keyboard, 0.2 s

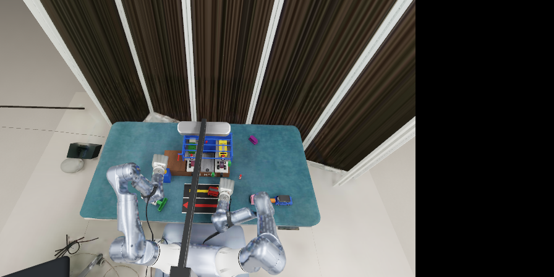R 73 1209 463, -50 86 11, 21 0 98, 58, tips -25 88 118, -39 135 135, -34 77 77, -48 82 64, -65 80 58. L -253 1136 563, 0 100 0, 3 0 100, 23, tips -6 100 114, 12 117 145, 13 82 72, 32 78 72, 49 80 66. Camera 1273, 0 82 57, 100 0 0

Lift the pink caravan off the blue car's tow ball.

R> d26 r6 s5 q1 j1 z7 L> z6
